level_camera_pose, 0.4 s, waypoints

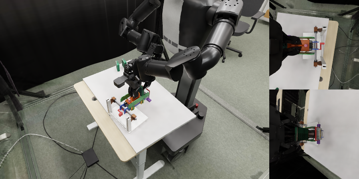R 30 749 792, -37 86 -36, 69 -1 -73, 61. L -9 812 757, -3 100 -2, -68 0 73, 8. Camera 964, 0 70 72, 100 0 0
R508687448463586464569499427061 L498703439497600498432500573008

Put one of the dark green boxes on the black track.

R508693448463586465568499427020 L498703439497600498432500573000
